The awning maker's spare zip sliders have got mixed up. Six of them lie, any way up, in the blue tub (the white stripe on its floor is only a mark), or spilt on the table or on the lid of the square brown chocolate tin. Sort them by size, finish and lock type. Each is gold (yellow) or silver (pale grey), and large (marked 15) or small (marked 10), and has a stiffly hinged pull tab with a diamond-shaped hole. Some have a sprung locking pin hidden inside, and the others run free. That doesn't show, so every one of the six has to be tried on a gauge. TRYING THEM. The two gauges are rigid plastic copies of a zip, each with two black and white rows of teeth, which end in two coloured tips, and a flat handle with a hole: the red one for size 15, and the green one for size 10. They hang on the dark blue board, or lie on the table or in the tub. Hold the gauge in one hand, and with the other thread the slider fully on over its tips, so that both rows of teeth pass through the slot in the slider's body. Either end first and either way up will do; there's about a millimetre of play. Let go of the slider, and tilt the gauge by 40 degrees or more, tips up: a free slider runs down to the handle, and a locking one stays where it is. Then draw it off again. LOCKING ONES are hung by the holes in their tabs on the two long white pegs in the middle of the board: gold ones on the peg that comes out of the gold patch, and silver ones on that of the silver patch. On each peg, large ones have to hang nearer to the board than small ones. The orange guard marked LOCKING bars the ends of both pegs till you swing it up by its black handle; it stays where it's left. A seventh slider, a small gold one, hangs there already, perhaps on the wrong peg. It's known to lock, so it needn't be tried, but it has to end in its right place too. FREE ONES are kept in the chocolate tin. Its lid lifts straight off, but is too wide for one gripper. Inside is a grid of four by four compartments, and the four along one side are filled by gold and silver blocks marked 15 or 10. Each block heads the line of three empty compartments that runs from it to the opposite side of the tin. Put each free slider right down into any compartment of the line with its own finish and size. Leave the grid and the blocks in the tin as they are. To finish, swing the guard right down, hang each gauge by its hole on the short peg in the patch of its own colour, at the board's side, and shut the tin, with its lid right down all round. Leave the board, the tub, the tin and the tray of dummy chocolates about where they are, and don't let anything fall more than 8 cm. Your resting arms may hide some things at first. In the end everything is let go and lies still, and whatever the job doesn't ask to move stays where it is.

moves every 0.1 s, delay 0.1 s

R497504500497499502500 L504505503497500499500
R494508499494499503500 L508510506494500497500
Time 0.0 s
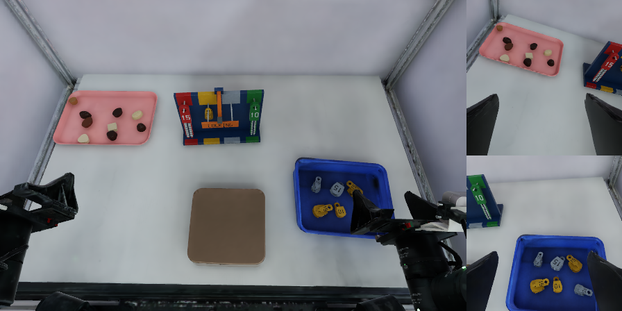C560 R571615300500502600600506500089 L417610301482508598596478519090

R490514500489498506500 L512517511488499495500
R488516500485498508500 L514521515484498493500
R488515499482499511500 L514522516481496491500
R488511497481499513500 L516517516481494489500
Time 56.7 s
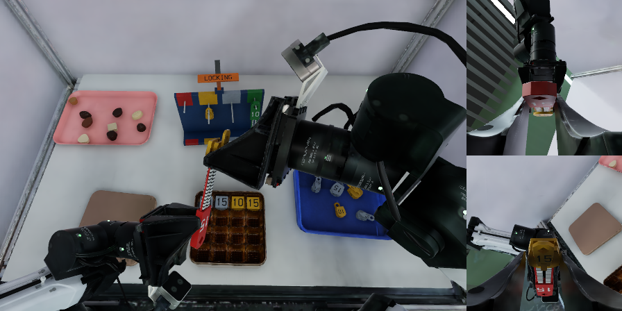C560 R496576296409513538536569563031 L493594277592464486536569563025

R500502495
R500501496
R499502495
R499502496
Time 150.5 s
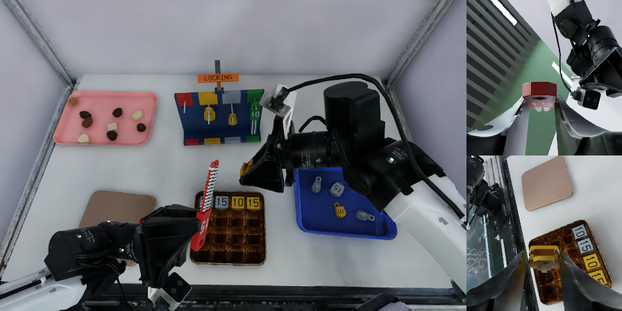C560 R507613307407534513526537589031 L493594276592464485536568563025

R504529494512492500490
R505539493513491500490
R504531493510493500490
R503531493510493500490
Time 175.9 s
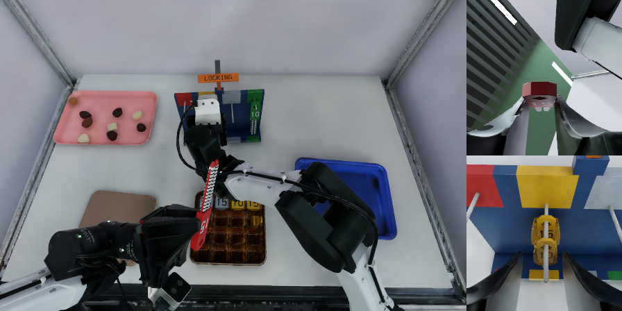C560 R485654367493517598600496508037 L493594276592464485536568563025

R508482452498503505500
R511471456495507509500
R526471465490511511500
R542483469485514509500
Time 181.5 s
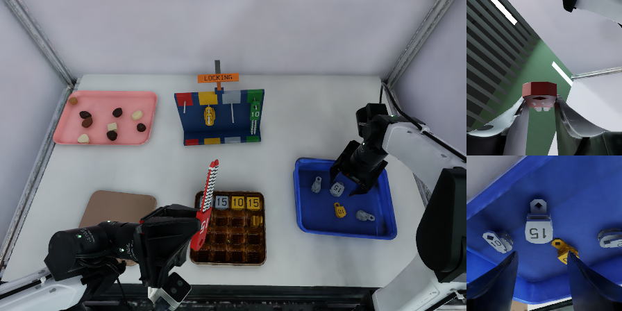C560 R577673326507600507578499437046 L493594276592464485536568563025

R499517505
R498515504
R498514504
R498513504
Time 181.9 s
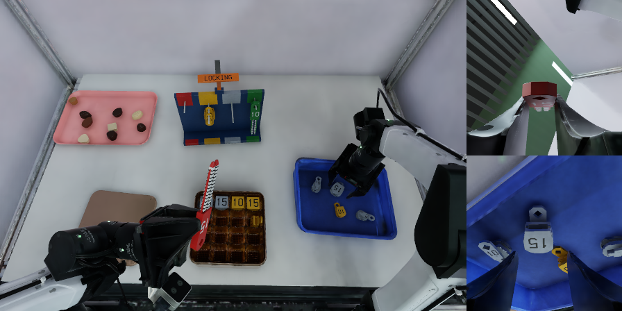C560 R577676326507600507578499437046 L493594276592464485536568563025

R498514503
R498516502
R498513502
R498510503
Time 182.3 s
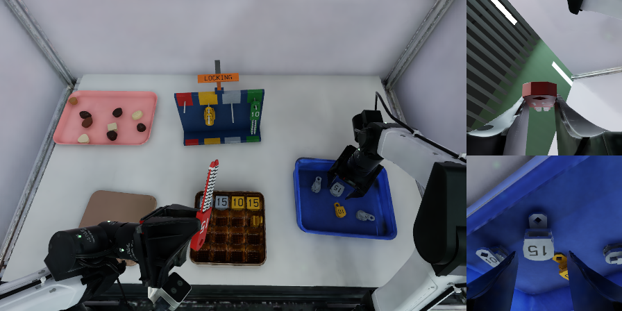C560 R577679326507599507578499437046 L493594276592464485536568563025

R498507503
R498506503
R498505502
R499504501
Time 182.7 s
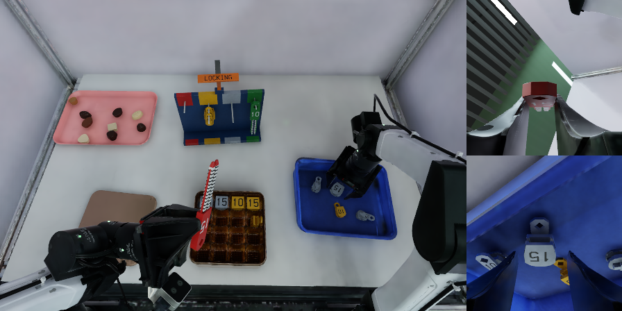C560 R576680327507599508578500437046 L493594276592464485536568563025

hold
hold
hold
hold
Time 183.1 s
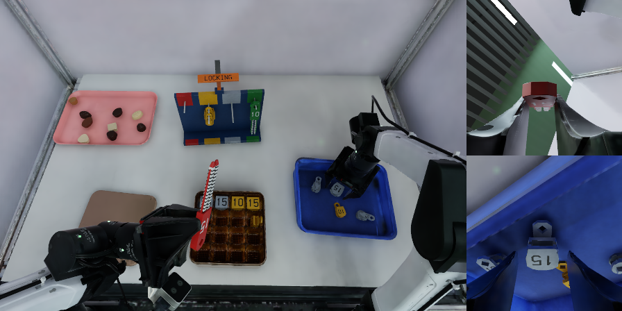C560 R576681327507599509578500437046 L493594276592464485536568563025

R501499499499500499460
R501499499499500499460
R501499499499500499465
R501499499500500499471
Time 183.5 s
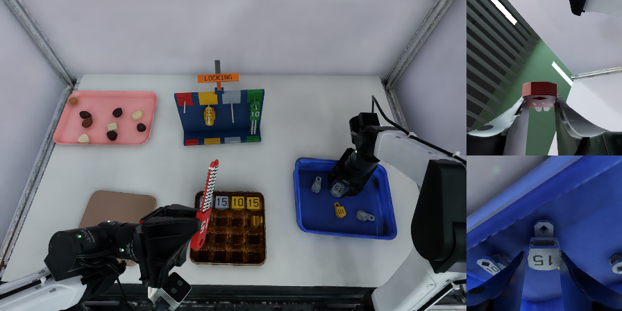C560 R576681327507599509578500437031 L493594276592464485536568563025

R501499500500500499471
R501499500500500499471
R501490500
R501481500
R499469500503498502490
R496458501507496504490
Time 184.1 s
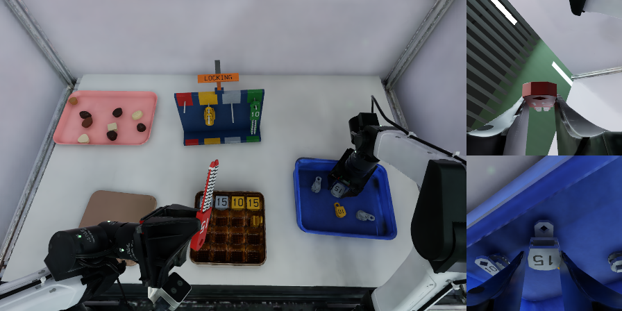C560 R576681326508599507578499437031 L493594276592464485536568563025

R487444502514492508490
R478434502519488512490
R468428498522485515490
R460431492521483516490
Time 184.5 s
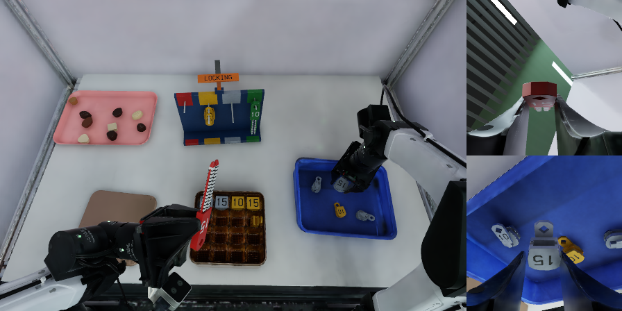C560 R574668327504598518580508440031 L493594276592464485536568563025

R453434486519482517490
R450436483518482517490
R449436483518482517490
R450434483519482517490
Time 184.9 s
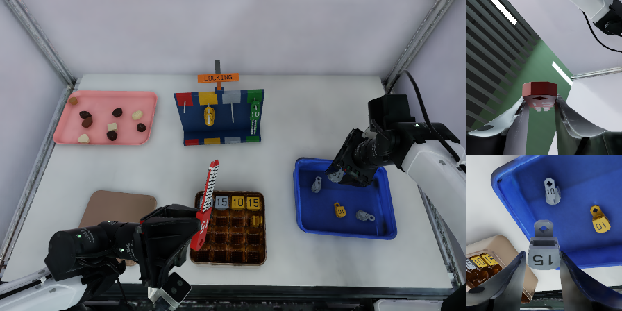C560 R563649324488592537585529455031 L493594276592464485536568563025

R449432484519482517490
R449428486520483517490
R448424489521484518490
R462439493517488514490
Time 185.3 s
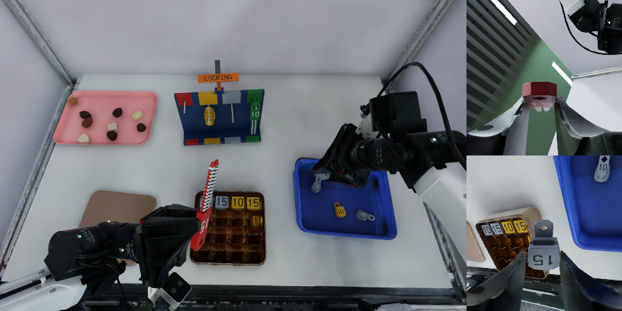C560 R550634319471584547586544473031 L493594276592464485536568563025

R462439492517488515490
R461437490518488515490
R453427488521486517490
R462435491519488515490
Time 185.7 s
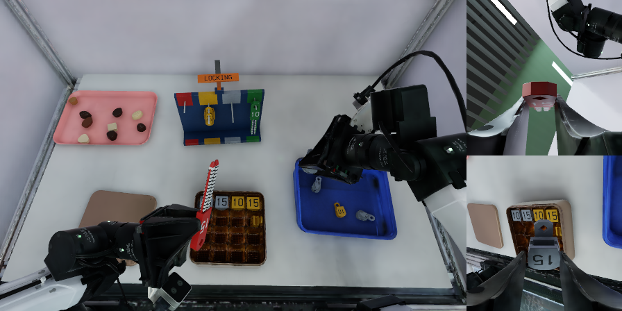C560 R539622317459575552583554487031 L493594276592464485536568563025

R462430492521488516490
R460428493522488517490
R452422489525486519490
R462431491522488517490
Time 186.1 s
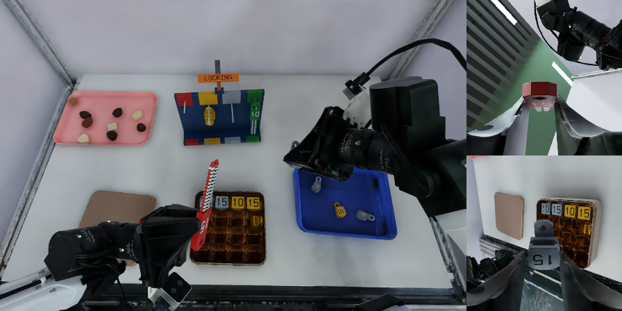C560 R529609313447564555578562502031 L493594276592464485536568563025

R464426491524488518490
R463423491525488518490
R468433492522489516490
R465429489524488517490
